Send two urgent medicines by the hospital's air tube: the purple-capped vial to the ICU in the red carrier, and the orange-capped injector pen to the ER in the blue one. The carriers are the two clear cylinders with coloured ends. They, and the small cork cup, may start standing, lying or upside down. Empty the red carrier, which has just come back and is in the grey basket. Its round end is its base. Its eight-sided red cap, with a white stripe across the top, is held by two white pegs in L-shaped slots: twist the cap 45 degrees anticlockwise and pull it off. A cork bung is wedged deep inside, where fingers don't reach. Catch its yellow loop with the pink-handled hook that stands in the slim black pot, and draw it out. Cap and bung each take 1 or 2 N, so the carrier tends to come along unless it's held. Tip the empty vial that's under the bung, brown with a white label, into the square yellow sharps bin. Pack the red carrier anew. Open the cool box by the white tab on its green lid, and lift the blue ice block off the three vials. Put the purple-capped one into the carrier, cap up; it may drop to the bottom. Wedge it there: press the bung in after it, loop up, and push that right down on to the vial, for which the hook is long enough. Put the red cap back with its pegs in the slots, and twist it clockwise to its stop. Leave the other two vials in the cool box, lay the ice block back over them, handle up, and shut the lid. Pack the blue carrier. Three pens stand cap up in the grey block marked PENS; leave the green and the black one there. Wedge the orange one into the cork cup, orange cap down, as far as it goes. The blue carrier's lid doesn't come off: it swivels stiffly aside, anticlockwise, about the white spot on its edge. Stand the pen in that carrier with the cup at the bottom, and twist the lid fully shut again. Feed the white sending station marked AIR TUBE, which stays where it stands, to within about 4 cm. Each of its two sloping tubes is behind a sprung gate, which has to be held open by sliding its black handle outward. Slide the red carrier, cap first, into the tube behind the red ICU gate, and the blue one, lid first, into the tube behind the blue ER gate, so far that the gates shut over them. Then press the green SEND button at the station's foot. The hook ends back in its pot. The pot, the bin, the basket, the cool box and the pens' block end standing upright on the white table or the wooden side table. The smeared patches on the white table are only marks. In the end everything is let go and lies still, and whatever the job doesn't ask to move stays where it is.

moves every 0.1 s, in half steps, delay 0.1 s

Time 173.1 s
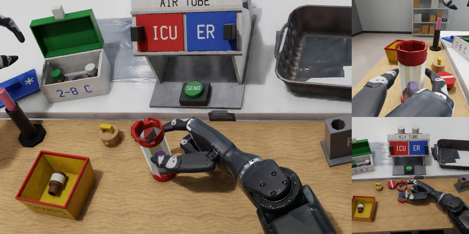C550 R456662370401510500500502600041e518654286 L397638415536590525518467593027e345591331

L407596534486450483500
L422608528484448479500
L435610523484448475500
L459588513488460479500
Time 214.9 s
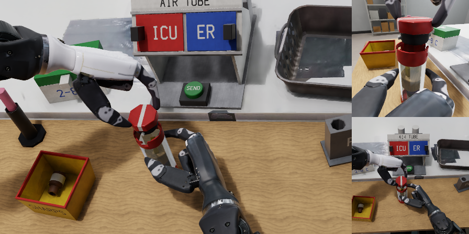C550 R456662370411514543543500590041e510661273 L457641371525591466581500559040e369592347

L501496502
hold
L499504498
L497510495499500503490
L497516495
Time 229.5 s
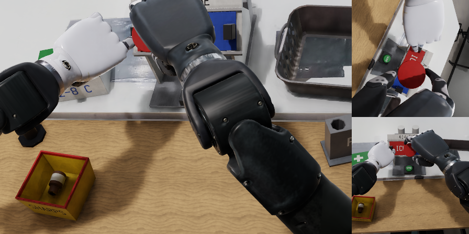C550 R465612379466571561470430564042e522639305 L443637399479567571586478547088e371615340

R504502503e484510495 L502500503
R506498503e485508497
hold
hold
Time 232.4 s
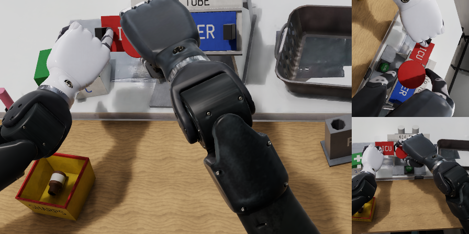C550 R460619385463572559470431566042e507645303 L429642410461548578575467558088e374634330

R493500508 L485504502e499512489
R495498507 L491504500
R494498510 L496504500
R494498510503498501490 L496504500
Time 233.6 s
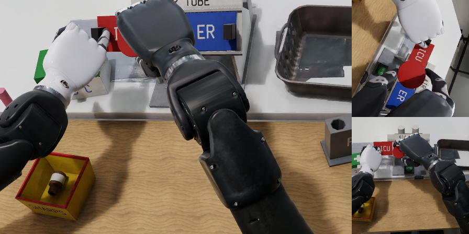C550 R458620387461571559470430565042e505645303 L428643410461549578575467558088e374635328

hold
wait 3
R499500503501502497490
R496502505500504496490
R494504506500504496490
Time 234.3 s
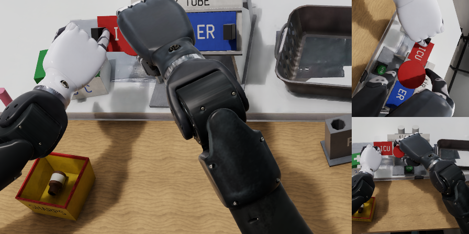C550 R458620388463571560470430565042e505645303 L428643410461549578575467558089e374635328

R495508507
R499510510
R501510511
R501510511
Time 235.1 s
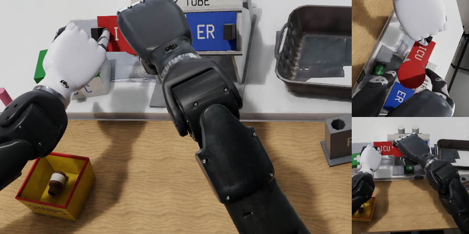C550 R457623392465572560469431565042e504644304 L428643410461549578575467558089e374635328

R503508510
R501510511e515494506
R501510511e515494506
R506510510
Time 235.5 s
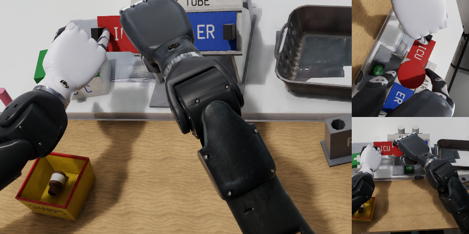C550 R458625394464572560470430565042e505644304 L428643410461549578575467558089e374635328

R507510512
R504510511
R504510511
R504510511
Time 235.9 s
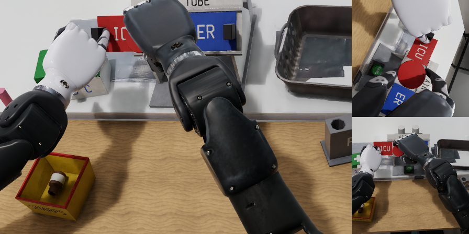C550 R458627396465572560470430565042e505643305 L428643410461549578575467558089e374635328

R503508510
R503510510
R503510510
R503510510
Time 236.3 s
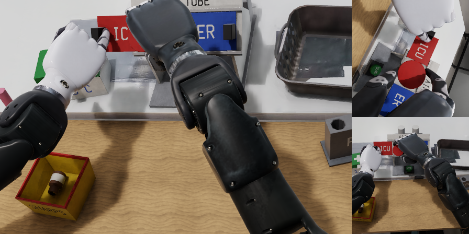C550 R458628398465572560470430565042e506642306 L428643410461549578575467558089e374635328

R503510510
R503510510
R503510510
R503510510
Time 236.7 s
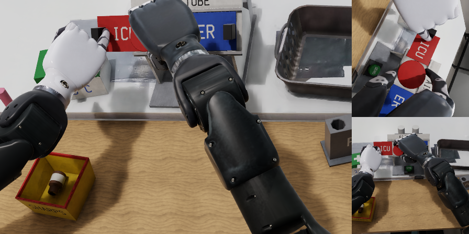C550 R459630400465572560470430565042e506642306 L428643410461549578575467558089e374635328

R504510511
R503510510
R503510510
R504510511
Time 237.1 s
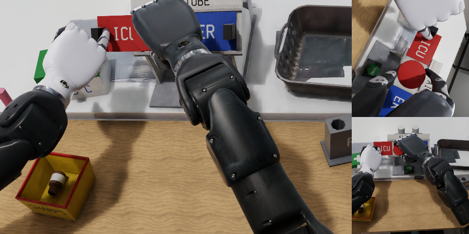C550 R459632401465572560470430565042e506641307 L428643410461549578575467558089e374635328

R503510510
R503510510
R504510511
R504510511
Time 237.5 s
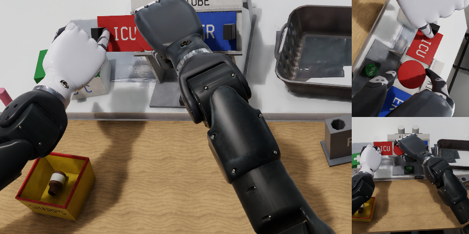C550 R459634403465572560469430565042e506640308 L428643410461549578575467558089e374635328

R503510510
R503508510
R503508510
R502508512
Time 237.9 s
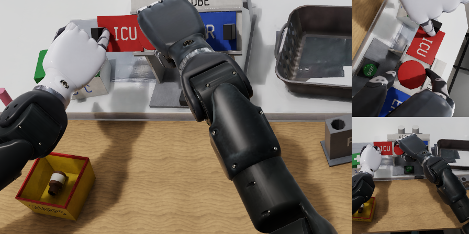C550 R460635405465572560469431565042e506640308 L428643410461549578575467558089e374635328

R502510512
R503508510
R503506510
R503506510
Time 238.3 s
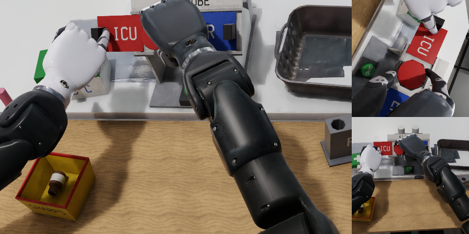C550 R460637407465572560469431565042e506639309 L428643410461549578575467558089e374635328

R503502505
hold
hold
hold
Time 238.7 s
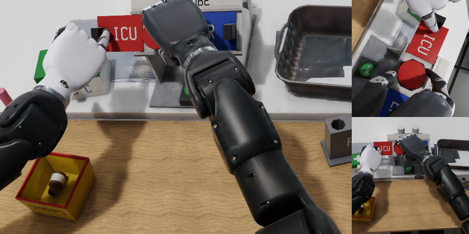C550 R461638408465572560469431565042e505638310 L428643410461549578575467558089e374635328

R500498500500502500521
R500500500500502500521
R500502500500500500517
R502504499498500501505
R503504501
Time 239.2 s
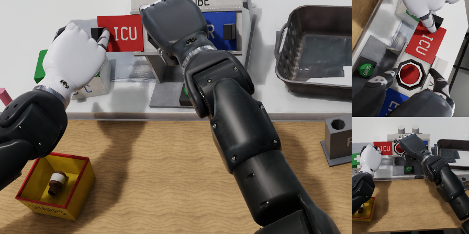C550 R461637408465571560470430565054e505638310 L428643410461549578575467558089e374635328

R500504500
R500504500
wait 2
R500496491 L502500499
R497488483
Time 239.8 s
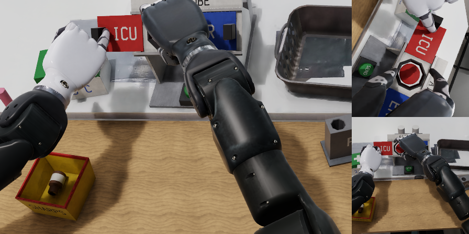C550 R461637408464572560470430565054e505638310 L428643410461549578575467558089e374635328

R496472468
R497468454
R519476448496500493537 L503502498
R543492451493498488537 L504500500
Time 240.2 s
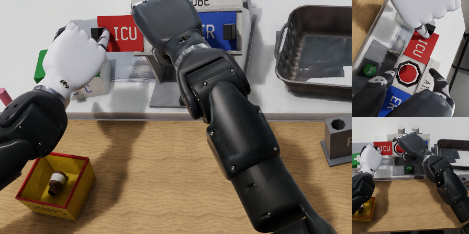C550 R459630402464572560469431565063e507640308 L428643410461549578575467558089e374635328

R571528451486500478519 L516502496
R585558451481500470500 L527502494
R570594454471504461500 L544502489
R548616459466508455500 L563502486
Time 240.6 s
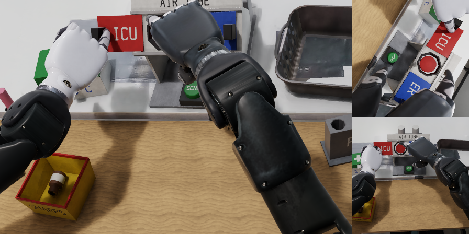C550 R470636393476583551458444572088e514642304 L428643410458549577573468560089e376635329

R529614475462510448500 L574498484499508498500
R524602489460512445500 L580496483496510497500e551510506
R518564504469510458500 L575490486487520498500e536496515
R507524512483504473500 L571488488480528497500
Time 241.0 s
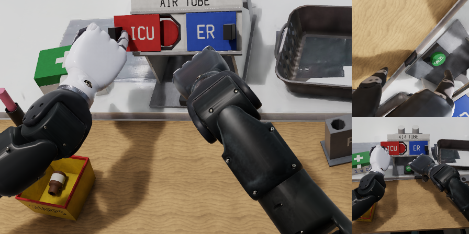C550 R477660387511596526451483585088e516641305 L437644408460552576575471560089e382636330

R503504510493502488500 L549468477477532497500
R501496506 L529452466478530498500
R499496503 L493446454490522499500
L471450448498514497500e429464503
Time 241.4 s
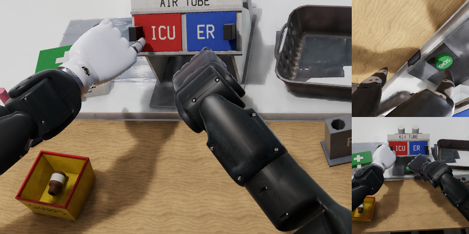C550 R478661388519596521451491587088e514638309 L442641402471565570583481552089e379631333

Re509492504 L441472439501510497500e405472482
Re509492504 L423490435503508501500
R504498503 L434500443502506499500
R505498502 L453504453
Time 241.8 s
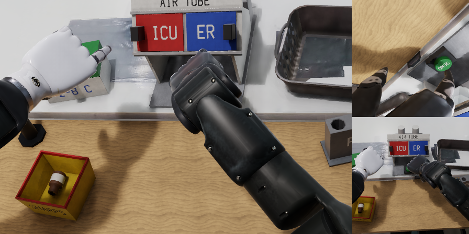C550 R477661388520596520450492586088e514637309 L428636393473565571585481550089e364626330

L483502470501506497500
L506500483501508497500e486492496
L519500489501508497500e497492504
L522498490501508497500
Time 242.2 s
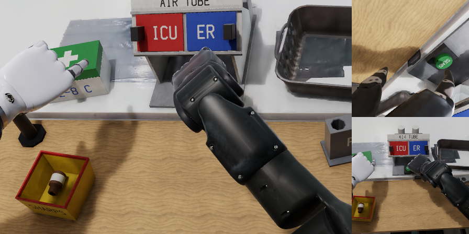C550 R478661388520596521451492587088e515637309 L421637389472565570584481551089e356626326

L525494491503508496500
L525494491501508497500
L519496494501508497500
L514498497
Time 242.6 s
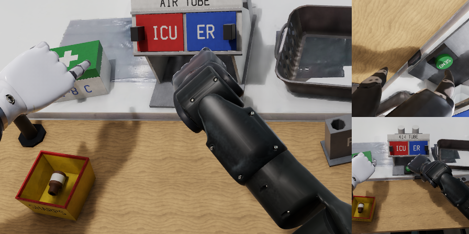C550 R478661388520596520451492587088e515637309 L422637389474565571585481549089e356625326

L507500496
L503502498
hold
hold
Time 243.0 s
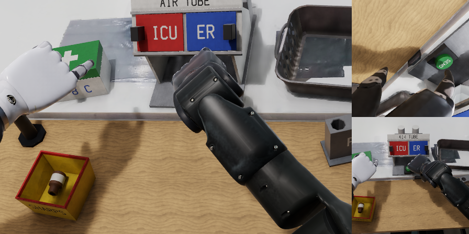C550 R478661388520596520451492587088e515637309 L424636388475565572586480548089e356625326

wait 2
R501508506
R503518510
R504528511
R503530510
R502528508
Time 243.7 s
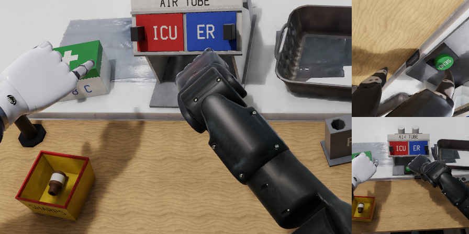C550 R479665391520596521451491587088e515637309 L424636388476565572586480547089e356625326

R500520504
R498516501
R497516499
R497520499
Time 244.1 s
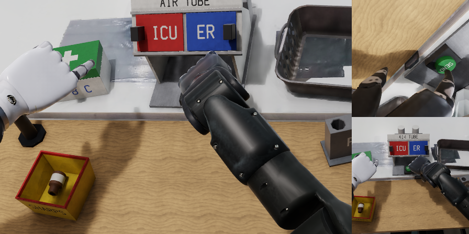C550 R479667392520596521451491587089e514637309 L424636388476565572586480547089e356625326

R496518497
R498518497
R497518495
R499518494
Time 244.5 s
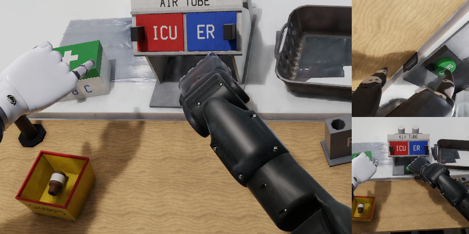C550 R479669392520596522451490587089e514637309 L424636388476565572586480547089e356625326

R499516494
R499514494
R499512494
R499512494
R499512494
R499510494
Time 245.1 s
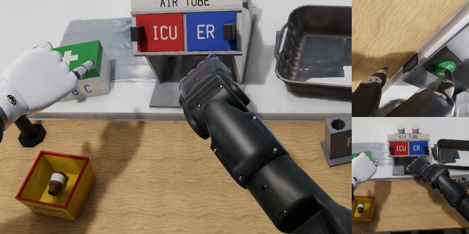C550 R479669392520596522451490587089e514638309 L424636388476565572586480547089e356625326

R498508497
R498506497
R498504497
R499504498
R498496497
R498488497
R498466488
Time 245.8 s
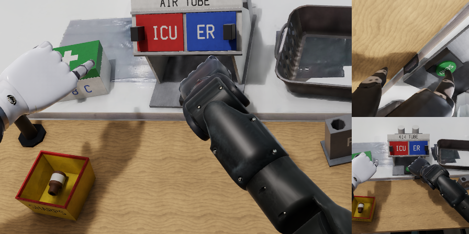C550 R479670392520596521451491587089e514638308 L424636388476565572586480547089e356625326

R498448480501498502500
R507432459510496510500
R519428439519496517500
R531448437518500520500
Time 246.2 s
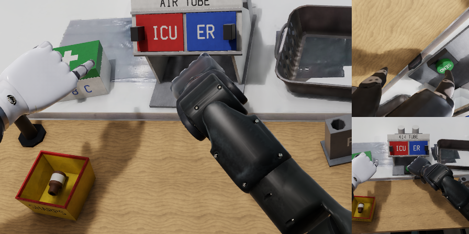C550 R477659384514596526448485584089e517640305 L424636388476565572586480547089e356625326

R533472445513502516500
R529482458509502511500
R523482467508500510500
R519482476508500510500
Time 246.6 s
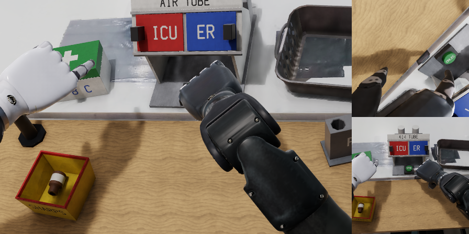C550 R480655375506595532449476582089e524645297 L424636388476565572586480547089e356625326

R516484484507500508500e531500482
R514486488506502506500e527498487
R516482491506502503500
R513482490506502503500
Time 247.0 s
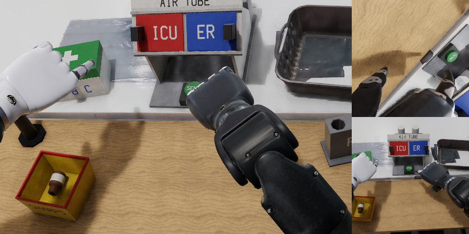C550 R482654371502594534450472582089e528646294 L424636388476565572586480547089e356625326

R509482491507500505500
R509484491507500505500
R509484495505502504500
R507488501
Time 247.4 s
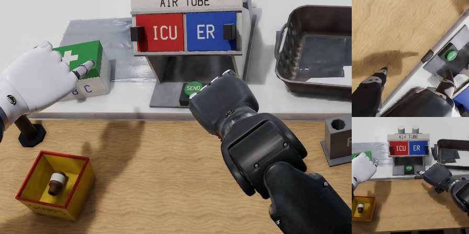C550 R483652369499593536450469581089e530647291 L424636388476565572586480547089e356625326

R505488504
R505488504
R505488504
R505488504
R504490503
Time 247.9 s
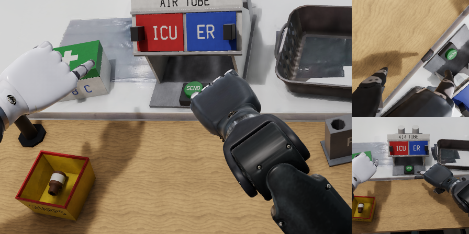C550 R483652369499593536451468581089e530647291 L424636388476565572586480547089e356625326

R501494502
R501496502
hold
hold
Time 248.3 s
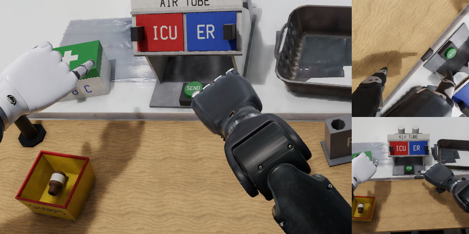C550 R484651369499593537451467581089e530647291 L424636388476565572586480547089e356625326

hold
hold
hold
hold
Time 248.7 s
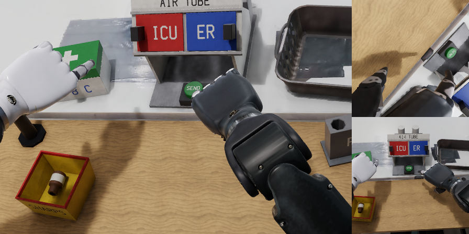C550 R484651369499593537451467581089e530647291 L424636388476565572586480547089e356625326

hold
hold
hold
hold
